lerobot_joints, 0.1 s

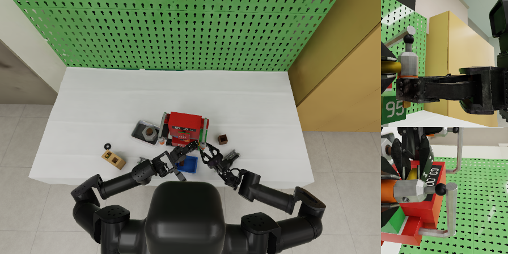R joints -33 -69 81 -130 -42 -16 -30, 398 -75 293, 78 63 -4, 63 -78 7, 28. L joints -25 51 -64 -126 -46 10 9, 402 -34 318, 56 -82 12, 7 -10 -99, 15. Camera 70 -6 1249, 42 0 -91, 5 -100 2
{"right_j1.pos": -33.2, "right_j2.pos": -68.6, "right_j3.pos": 80.6, "right_j4.pos": -130.3, "right_j5.pos": -41.8, "right_j6.pos": -15.7, "right_j7.pos": -30.2, "right_grip.pos": 27, "left_j1.pos": -25.1, "left_j2.pos": 51.4, "left_j3.pos": -63.8, "left_j4.pos": -125.8, "left_j5.pos": -46.3, "left_j6.pos": 10.3, "left_j7.pos": 8.5, "left_grip.pos": 14}

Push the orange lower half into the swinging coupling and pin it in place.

{"right_j1.pos": -33.3, "right_j2.pos": -68.9, "right_j3.pos": 80.5, "right_j4.pos": -131.0, "right_j5.pos": -42.3, "right_j6.pos": -15.2, "right_j7.pos": -30.2, "right_grip.pos": 43, "left_j1.pos": -25.0, "left_j2.pos": 51.3, "left_j3.pos": -63.9, "left_j4.pos": -126.4, "left_j5.pos": -46.9, "left_j6.pos": 11.3, "left_j7.pos": 7.5, "left_grip.pos": 32}
